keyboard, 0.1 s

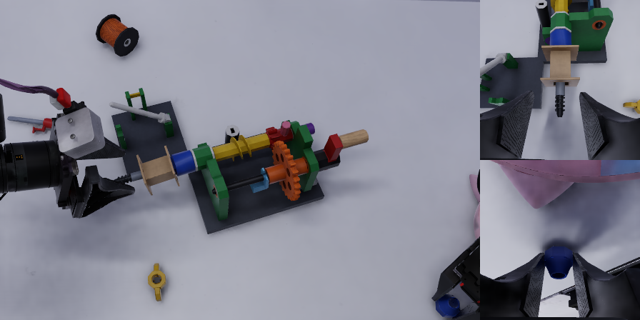R 337 689 146, -2 100 -3, 63 -1 -78, 30. L -131 597 299, 88 35 32, 33 4 -94, 52. Camera 706, 5 88 47, 100 -5 0

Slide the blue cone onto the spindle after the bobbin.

R> a7 r11 w17 i2 j2 x30 L> d7 r16 w9 k1 l4 x1
